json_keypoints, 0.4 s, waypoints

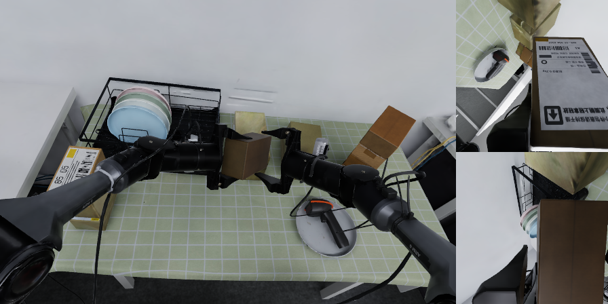R 367 -180 264, 71 54 -45, -60 13 -79, 99. L 362 -126 268, 23 -91 -34, 62 -13 77, 80. Camera 0 4 765, 60 -16 -79, -12 -99 11
{"right": {"points": [282.0, -244.7, 318.9, 403.0, -187.9, 311.2, 331.8, -172.8, 217.6]}, "left": {"points": [334.4, -16.7, 308.2, 392.5, -132.9, 306.4, 330.7, -119.9, 229.3]}}

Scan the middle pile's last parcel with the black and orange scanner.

{"right": {"points": [250.7, -283.3, 323.2, 365.6, -215.9, 307.4, 294.4, -223.7, 211.3]}, "left": {"points": [334.3, -15.8, 305.7, 377.5, -130.1, 286.9, 342.6, -120.2, 240.0]}}
